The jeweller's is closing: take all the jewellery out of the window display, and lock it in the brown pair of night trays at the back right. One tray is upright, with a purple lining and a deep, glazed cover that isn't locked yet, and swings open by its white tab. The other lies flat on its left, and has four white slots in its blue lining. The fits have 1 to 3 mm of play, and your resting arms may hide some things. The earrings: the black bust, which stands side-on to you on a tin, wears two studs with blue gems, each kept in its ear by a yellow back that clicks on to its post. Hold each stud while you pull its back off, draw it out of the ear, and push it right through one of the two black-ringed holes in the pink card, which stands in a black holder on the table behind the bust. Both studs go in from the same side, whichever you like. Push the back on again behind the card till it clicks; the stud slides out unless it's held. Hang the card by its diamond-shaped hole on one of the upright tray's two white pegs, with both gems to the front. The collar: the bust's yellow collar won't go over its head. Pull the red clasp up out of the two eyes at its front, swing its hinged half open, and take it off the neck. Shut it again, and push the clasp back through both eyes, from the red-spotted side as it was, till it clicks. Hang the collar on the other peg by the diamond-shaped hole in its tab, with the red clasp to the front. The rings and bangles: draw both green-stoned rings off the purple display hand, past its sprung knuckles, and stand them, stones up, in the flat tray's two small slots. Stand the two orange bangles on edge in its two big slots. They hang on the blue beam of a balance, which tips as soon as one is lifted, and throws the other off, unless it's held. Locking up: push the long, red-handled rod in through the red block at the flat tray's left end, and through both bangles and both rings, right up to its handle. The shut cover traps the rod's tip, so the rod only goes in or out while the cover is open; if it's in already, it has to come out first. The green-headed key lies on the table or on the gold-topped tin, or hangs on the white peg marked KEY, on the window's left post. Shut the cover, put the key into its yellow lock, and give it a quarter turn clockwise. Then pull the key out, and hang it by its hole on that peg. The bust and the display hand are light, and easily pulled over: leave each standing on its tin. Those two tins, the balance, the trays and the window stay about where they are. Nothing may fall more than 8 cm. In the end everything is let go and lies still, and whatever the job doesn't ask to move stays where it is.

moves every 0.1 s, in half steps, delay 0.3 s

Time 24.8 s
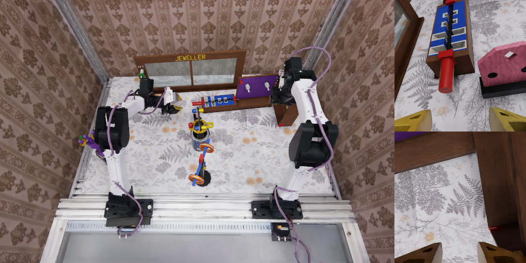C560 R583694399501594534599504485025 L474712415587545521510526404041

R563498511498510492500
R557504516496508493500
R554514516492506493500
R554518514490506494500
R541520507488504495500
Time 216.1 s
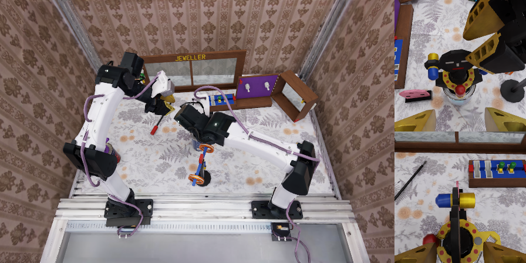C560 R496672369493563577600500509033 L474657370577564502503500400035

R499506503496496500500 L504504507
R499504503496496500500 L503504505
R499504503496496500500 L500506504
R499504503496496500500 L500504504
R499504503496496500500 L499504503
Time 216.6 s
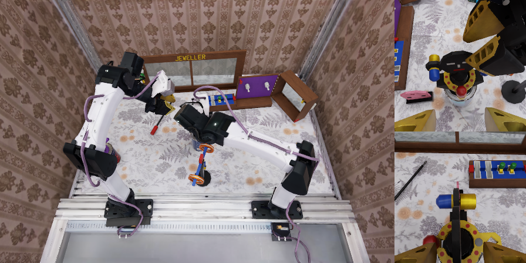C560 R496672369493563577600500509033 L474657371577564502502501400035

R499504503496496500500 L499504503
R498504501 L499504503
L499504503
L499504503
L499504503
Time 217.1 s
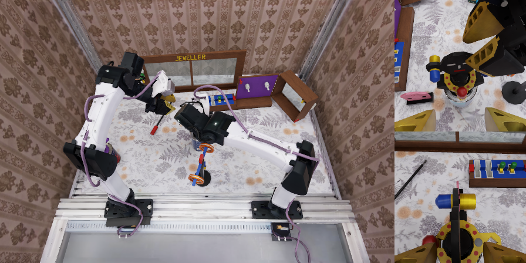C560 R496672369493564577600500510033 L475657371577563502502501400035

L499504503
L501504502
hold
hold
hold
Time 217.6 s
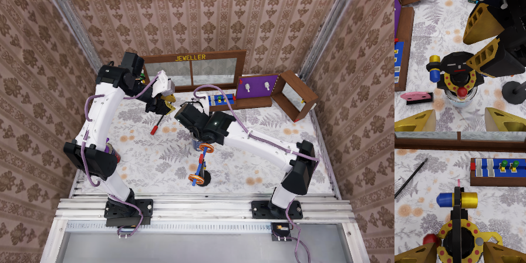C560 R496673369492564576599500511033 L475658371577563502502500400035

R500500504
R501502506
R499506512
R498510514
R497510513
R497512513
R495514513
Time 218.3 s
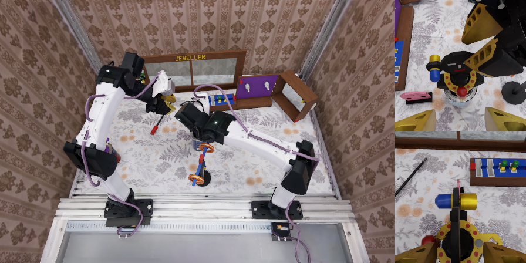C560 R496673370492565576599500511033 L475658371577563502503500400035

R495516513
R496516511
R497514508
R497510504
R497506504
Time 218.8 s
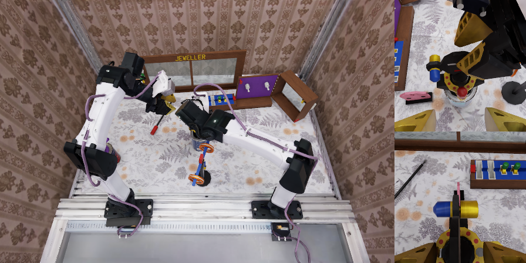C560 R495675373492564576599500511033 L475658371577563502503500400035

R498506501
R498506501
R498506501
R498506501
R500506500
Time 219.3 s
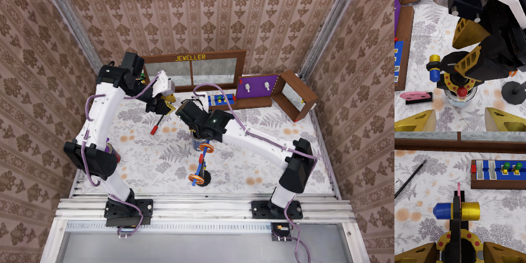C560 R495676373492564576599500511033 L475658371577563502503500400035

R500506500
R500504500
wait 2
R500502500500500500466
R500502500500500500466
R500502500500500500487
R500502500500500500495
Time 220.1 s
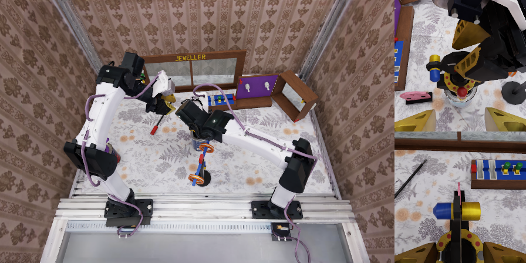C560 R495676373492564576599500511023 L475658371577563502503500400035

R502502499500500500494
R503502501500500500494
hold
hold
hold
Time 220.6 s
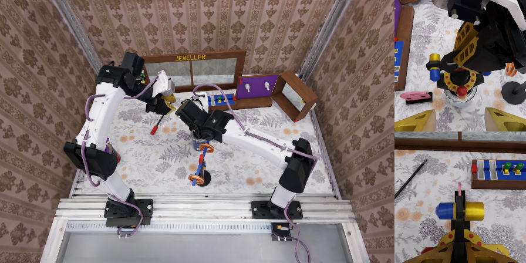C560 R495676373491564576599500511006 L475658371577563502503500400035

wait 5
R502498499
R502496499
R502488499
R502480499
R502476499500492500494
R502472499500484500494
R501474497500470500494
R502474495501460502494
R500474491504452503494
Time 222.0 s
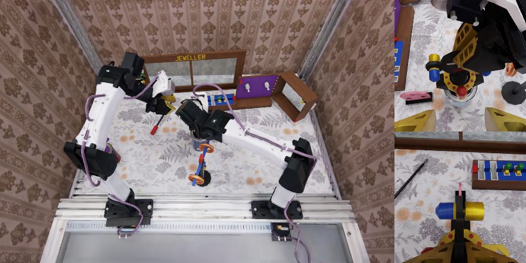C560 R495676374491565576599499513006 L475658371577563502503500400035

R496474491503448501494
R491474491503444501494
R488474488504442503494
R484474486504442505494
R483474484504440505494
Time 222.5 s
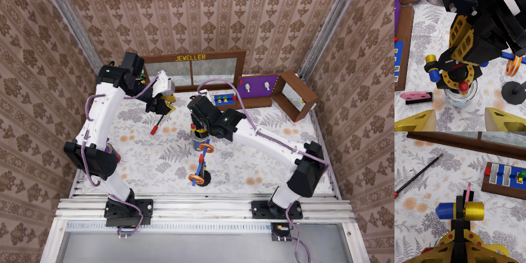C560 R496676375475566571594499534006 L475658371577563502503500400035

R480474481504440505494
R480474478504438505494
R480474477504438505494
R479474475504436505494
R478474473505436506494
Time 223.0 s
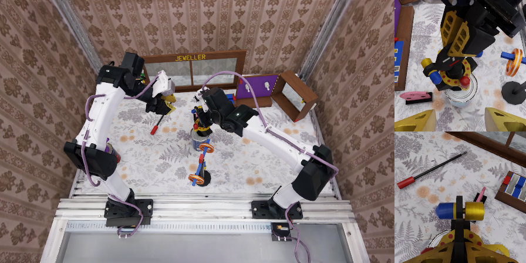C560 R497676376455567559579499562006 L475658371577563502503500400035

R478474473504436507494
R476474474503436505494
R476474474501436506494
R475474472501436506494
R478474469501436506494
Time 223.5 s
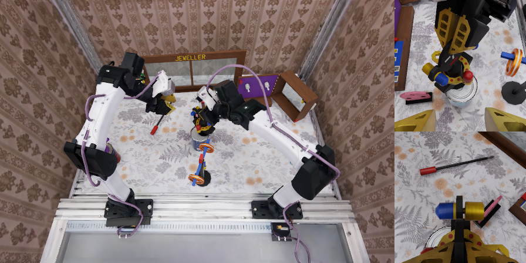C560 R498676377439566543556499583006 L475658371577563502503500400035

R479474466501434506494
R479474466498434505494
R482474464496436506494
R485474461497438508494
R489474459497446508494
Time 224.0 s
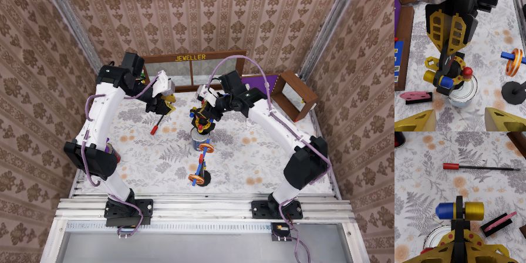C560 R497676377429567524531498595006 L475658371577563502503500400035

R489474459495456509494
R490474461495468507494
R490474462493478508494
R491474464493484508494
R491474469493488508494
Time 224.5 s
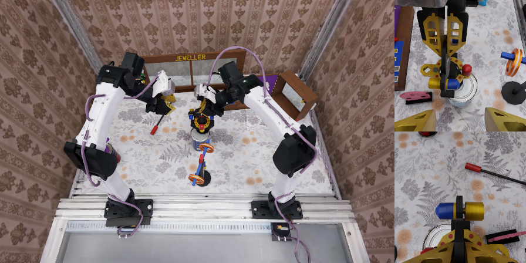C560 R495676377426567505504497600006 L475658371577563502503500400035

R491474473493490508494
R491474473493492508494
R491474473493492508494
R492474475493492508494
R491474473493492508494
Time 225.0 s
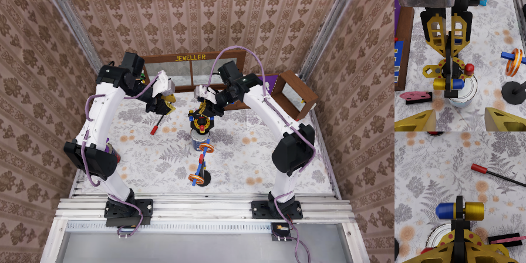C560 R495676376426567502499497600006 L475658371577563502503500400035

R491474473493492508494
R491474473493492508494
R492474475493492508494
R491474473493492508494
R491474478493494508494
R491474482495494507494
R491474482497494508494
R491474482497494508494
R490474485497494508494
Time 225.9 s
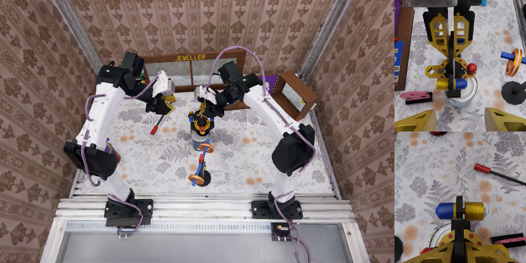C560 R496676375426567500499499600006 L475658371577563502503500400035

R490474485497494508494
R490474485497494508494
R490474485497494508494
R490474485497494508494
R489474487500494509494
R490476494502496508494
R492482497504498507494
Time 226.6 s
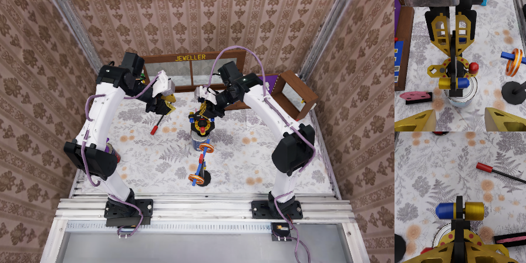C560 R496675374426567498498501600006 L475658371577563502503500400035

R493486499503498505494
R494486501503498505494
R494486501503498505494
R494486501503498505494
R494488501504498505494
R494488501504498505494
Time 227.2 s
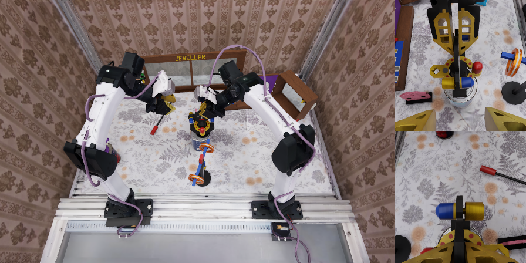C560 R496674373425566497497502600006 L475658371577563502503500400035

R495488503504498505494
R495488503504498505494
R495488503504498505494
R494488501504498505494
R494488501504498505494
R495488503
R495490503
R495490503
R495490503
R495490503
R494490501
R496492500
R496492502
R496492502
R496492500
R496492500
R496492500
R496492500
R496492500
R496494502
R496494502
R496494502
R496494502
R496494502
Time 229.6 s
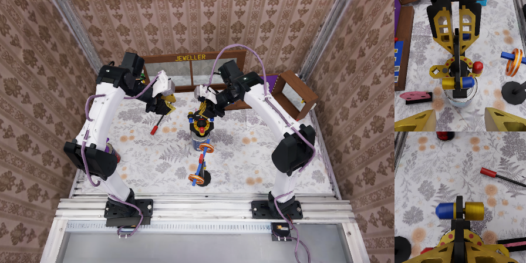C560 R495673373424565496496502600006 L475658371577563502503500400035

R497494504
R497494504
R497496504
R497496504
R497496504
R497494504
R497496504
R498496501
R498496501
R498496501
R498496501
R498498501
R498500501
R498506501
R498510501
R500516500
R501522497
R502524495
R502522495
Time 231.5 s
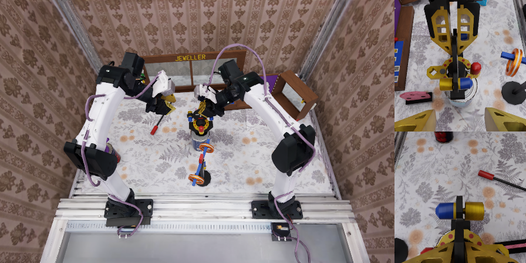C560 R495673374423564497496500600006 L475658371577563502503500400035

R502520495
R502518495
R504518494
R507520492
R507520492
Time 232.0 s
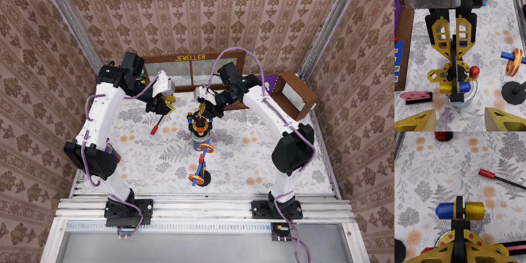C560 R494676374423564497496500600006 L475658371577563502503500400035

R508520494497502495494
R500500500500500500494
hold
hold
hold
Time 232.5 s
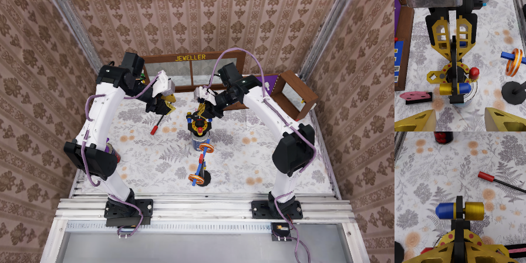C560 R494676374422563497495499600006 L475658371577563502503500400035

R500500500500500500540
R500500500500500500540
R502502499499500498527
R504510500
R506512499499502494500
R506514499499502494500
R506514499497502495500
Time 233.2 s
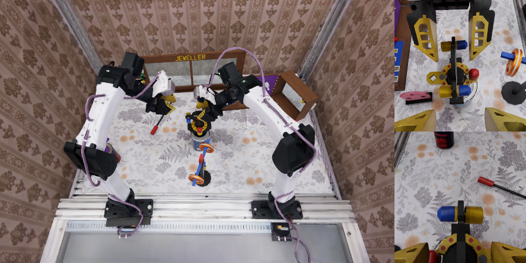C560 R493674374420560497494498600045 L475658371577563502503500400035

R506514499497502495500
R506514499497502495500
R507514501498504492500
R507516501498504492500
R507516501498504492500
R507514501498504492500
R507516501498504492500
R507516501498504492500
R507514501498504492500
R507516501498504492500
R507516501498504492500
R507516501498504492500
R507516501498504492500
R507516501498504492500
R507514501498504492500
R506514499497502495500
R505512497
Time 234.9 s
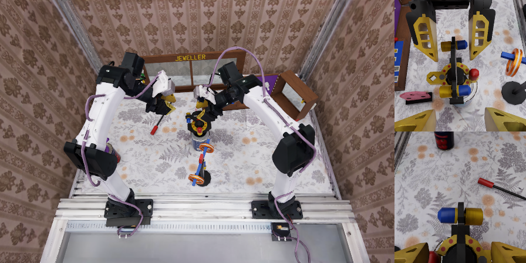C560 R493674374420560497494498600045 L475658371577563502503500400035

R505512497
R505512497
R505512497
R505512497
R505512497
R505512497
R505510497
R505510497
R504508498
R503508496
R510502497 L498500501
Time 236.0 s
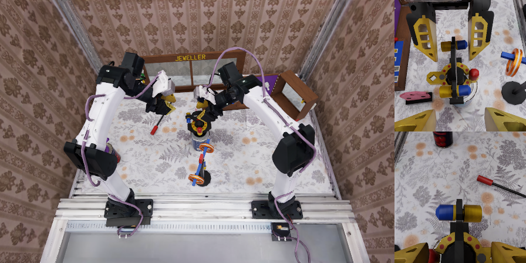C560 R493674374421561497495498600045 L475658371577563502503500400035

R519494497
R535480498
R548464499
R565450506500502504500 L510508502
R571448508501502511500 L520516504
R574468510497502521500 L538534510
R575480512496502533500 L558546514
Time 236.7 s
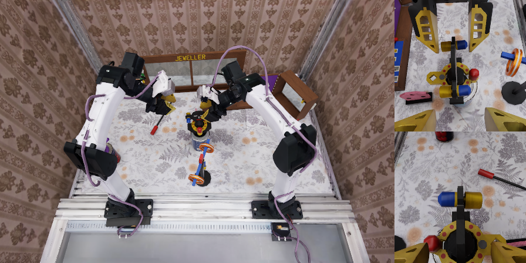C560 R499673375423563498496498600045 L475658371577563502503500400035

R564486508498500537500 L561546519
R546500504501498533500 L547528524509494500500
R524502504506496530500 L533514526511492499500
R514502502509496527500 L523506524511492499500
R508496503510496524500 L518506518508494498500
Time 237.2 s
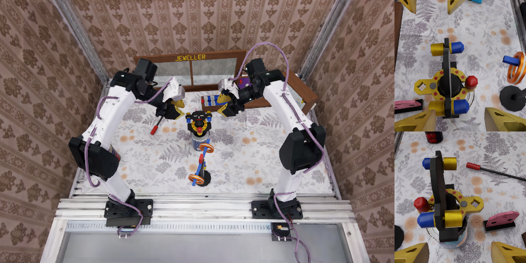C560 R516675381416555501504504600045 L484667371577564497501495400035

R510490506511498522500 L515504513506496499500
R506482504511498517500 L512502510506496499500
R503482501510498515500 L509498509507498501500
R502484499509498513500 L505500506505498502500
R502490499506498513500 L504498505
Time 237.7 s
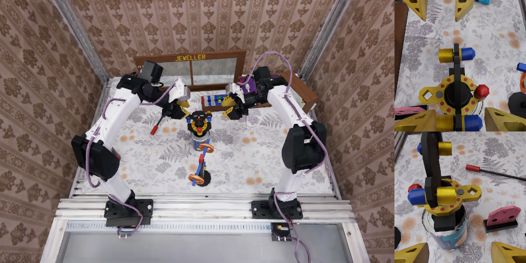C560 R518680381412548501503505600045 L486669373577563500503497400035

R504492498506498513500 L504498505
R502492499506498513500 L504496505
R502490499505498511500 L504496505
R502484499507498510500 L504496505
R502480499507498510500 L504496505
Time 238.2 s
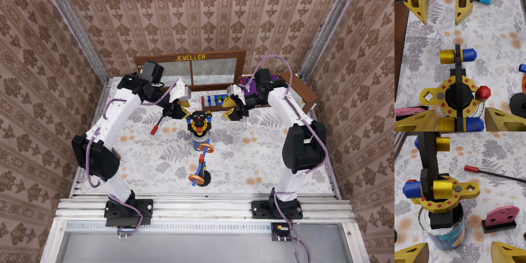C560 R519683382411546501503503600045 L487670374577564501503497400035

R501480497504500509500 L504496505
R501480497503500510500 L503496505
R500480496503500510500 L501496506
R500478496503498510500 L500496504
R500476496503498510500 L499496503
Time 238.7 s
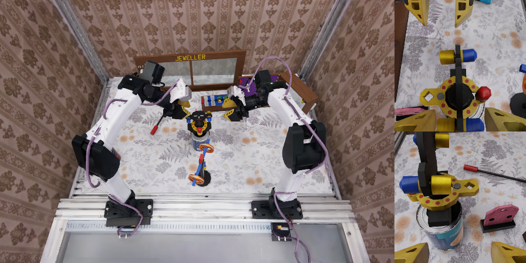C560 R519684382411546501503502600045 L487670374577564501503498400035

R500476496503500510500 L501496502
R500476496503500510500 L501496502
R500476496502500508500 L501496502
R500476496502500508500 L501496502
R500476496502500508500 L501496502
R500476496502500508500 L500496500
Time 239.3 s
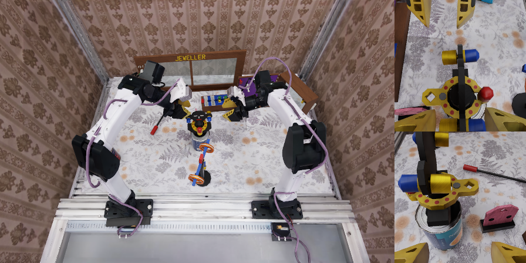C560 R519684382411545502502501600045 L487670374577564502504499400035

R500476496502500508500
R500476496502500508500 L500496500
R500478496502500508500
R501484497501500506500
R500492500
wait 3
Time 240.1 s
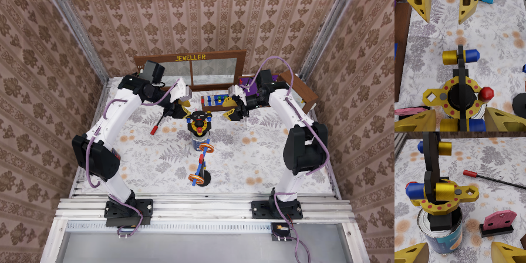C560 R519681382410543502502500600045 L487670374577564502504499400035

hold
L504500500
L509504500
L513508498
L513512500
L513516500
L511516499
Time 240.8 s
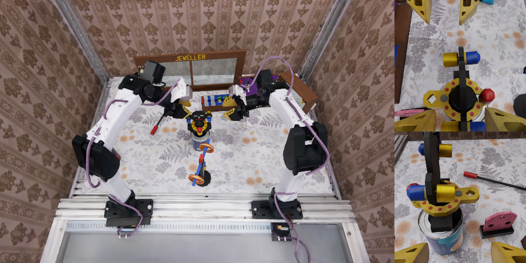C560 R519681381409542502502500600045 L489669374577564503503500400035

L512518501
L512518501
L507512501
L503510501
L500508500
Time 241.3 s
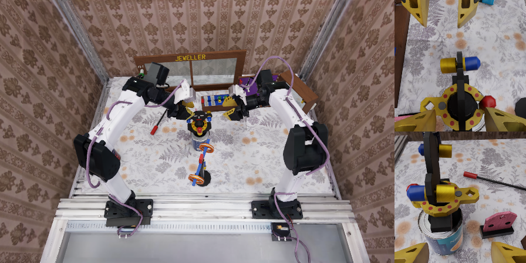C560 R519681382409542502502500600045 L491671374577564502503500400035

L500510500
L500510500
L499510498
L499508498
L499508498
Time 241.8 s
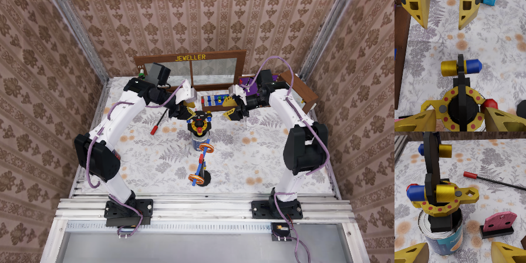C560 R519681382409542502502500600045 L492672374577564503504500400035

L499508498
L499508498
L499508498
L499508498
L499508498
L499508498
L499506498
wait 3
L503502501
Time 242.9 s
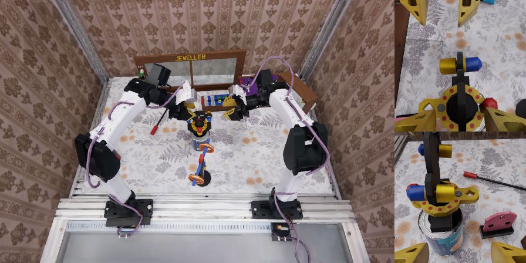C560 R519681382409542502502500600045 L492673374577564503504499400035

L504504500
L510508502
L513512500
L513510503
L513510503
L512510507
L512512507
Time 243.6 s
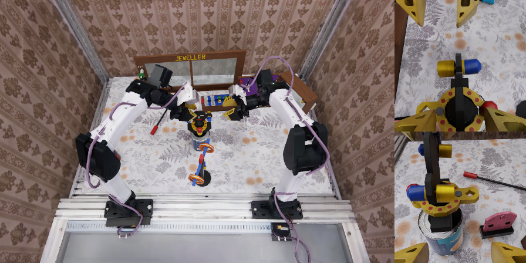C560 R519681382409542502502500600045 L494674374577564502503499400035

L512514505
L510514506
L507514505
L505510506
L504510507
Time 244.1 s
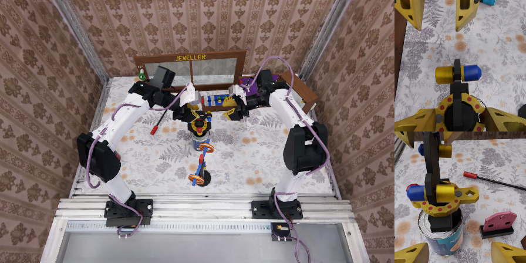C560 R519681382409542502502500600045 L495675374577564503503500400035

L503508505
L503510505
L503510505
L503510505
L503510505
L503510505
L503510505
L503510505
L502510504
L502510504
L502510504
L502510504
L502510504
L502510504
L502510504
L502510504
L502510504
L502508504
L501506502
hold
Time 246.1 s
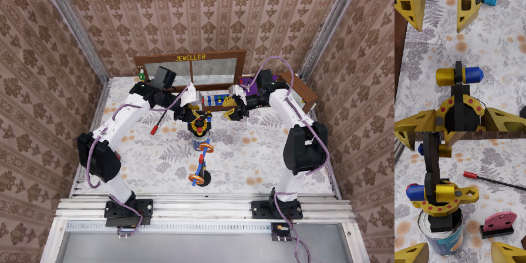C560 R519681382409542502502500600045 L496675374577564503504500400035

hold
L500500500502500499466
L500500500502500499466
L500500500502500499488
L500500500502500499495
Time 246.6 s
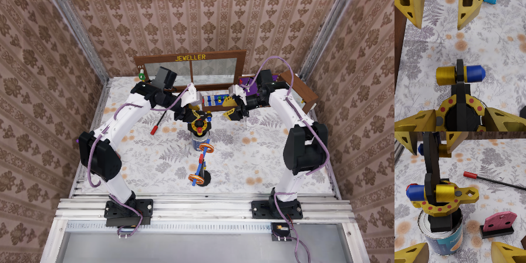C560 R519681382409542502502500600045 L496676374577564503504500400023

L500500500502500499495
L500500500502500499495
hold
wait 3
L499496498
L499492498
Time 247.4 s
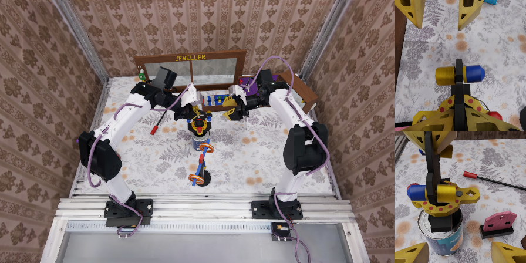C560 R519681382409542502502500600045 L496676374577564503504499400006

L499486498
L499478498
L499476498502490499495
L499472498502478499495
L497472499502466499495
L495472498502456499495
L492472502501450497495
L490472503501446497495
L489472505500444496495
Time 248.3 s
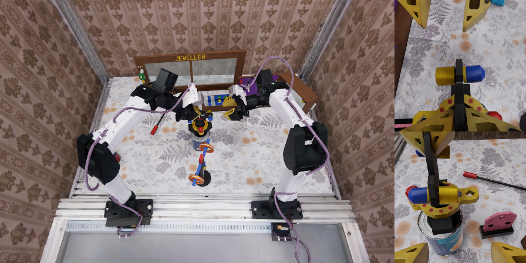C560 R519681382409542502502500600045 L497676374576565509513499401006

L488472508503442496495
L487474511503442496495
L484474512503442496495
L483474515503440496495
L480474514505440496495
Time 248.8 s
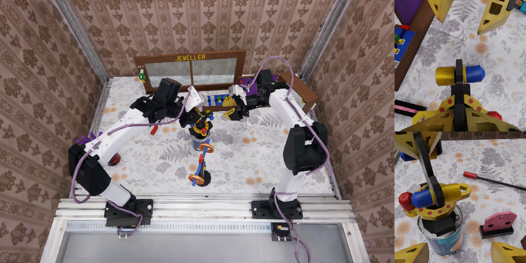C560 R519681382409542502502500600045 L498676372569566531542499409006

L478474513505438496495
L476474514505438496495
L474474515505438496495
L471474514505438496495
L471474514505438497495
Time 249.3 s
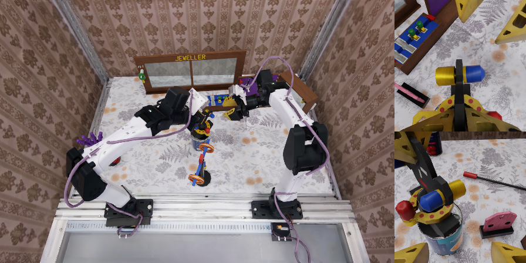C560 R519681382409542502502500600045 L499676372558566548565499424006

L472476516505436497495
L473476518505436497495
L473476518504436500495
L470478517504438500495
L469480515505438502495
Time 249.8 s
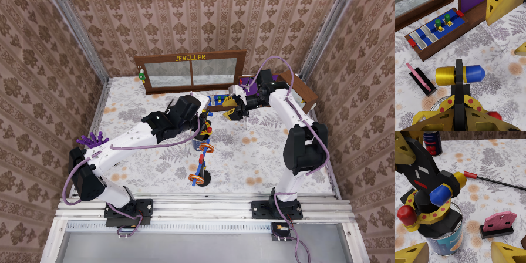C560 R519681382409542502502500600045 L499676371539566565586498450006

L466482512505438502495
L465484510505438502495
L464484509504448505495
L463486507504456505495
L464486504505470506495
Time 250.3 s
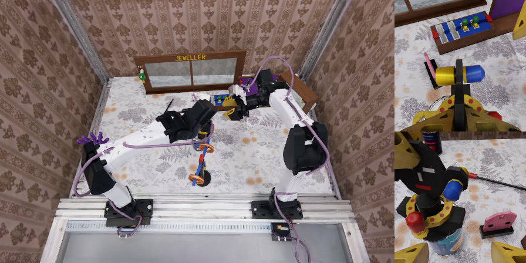C560 R519681382409542502502500600045 L500676372520566573597497476006

L466486503504480507495
L468486502504486509495
L470486503503490512495
L473486504503490512495
L473486504503492512495
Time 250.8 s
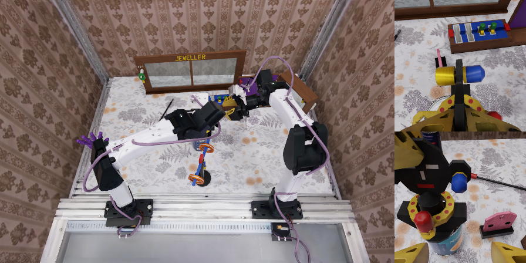C560 R519681382409542502502500600045 L499676373509565575600495493006

L475486503503492512495
L475486503503492512495
L475486503503492512495
L475486503503494512495
L475486503503494512495
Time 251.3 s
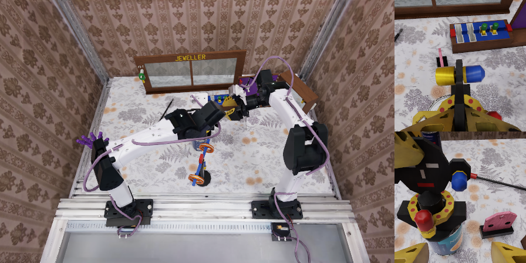C560 R519681382409542502502500600045 L498676373508565575600494495006

L475486503503494512495
L475486503503494512495
L475486503503494512495
L475486503503494512495
L478486504504494509495
L485486505505494506495
L492484506505496502495
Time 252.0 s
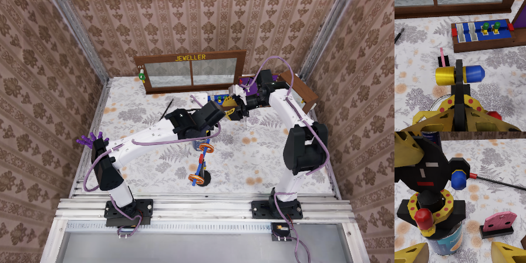C560 R519681382409542502502500600045 L497676372506566575600496495006

L495484507506496499495
L497486508505498497495
L499484507505498497495
L499484507505498497495
L497486508505498497495
